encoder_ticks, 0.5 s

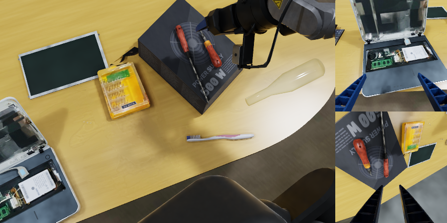R joints -28 -88 28 -92 75 -49 -66, 459 -360 223, 45 34 -83, 22 85 47, 32. L joints 22 12 22 -122 -123 -55 -46, 332 317 109, 78 -22 -59, -28 -96 -1, 101. Camera 127 -13 1128, 23 -16 -96, -58 -82 0
1730,1046,2368,997,2903,1492,1302,32,2302,2184,2293,658,653,1418,1530,101

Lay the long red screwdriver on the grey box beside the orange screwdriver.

done
